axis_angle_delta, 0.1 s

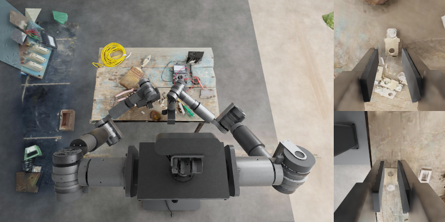R 362 16 25, 0 0 -100, 100 -1 0, 12. L 442 156 20, 0 -1 -100, -41 91 -1, 21. Camera -43 55 1203, 35 -1 -94, 0 -100 1

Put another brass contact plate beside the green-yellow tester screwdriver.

right position: 0.0 0.0 0.0; gripper: 0.9
left position: -0.1 0.0 -0.3; rotation: 0.99 0.02 -0.11 0.2; gripper: 2.2
